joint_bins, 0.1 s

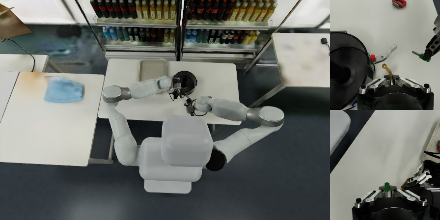R joints -131 -34 80 124 14 -25 -34, 415 -113 103, 32 29 -90, 76 49 43, 11. L joints -24 -66 74 -85 -51 34 35, 492 -85 64, 3 -47 -88, -100 5 -6, 6. Camera -42 17 1303, 32 2 -95, 3 -100 -1

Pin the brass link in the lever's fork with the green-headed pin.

125 137 130 128 134 130 134 0 123 127 135 128 123 124 125 0
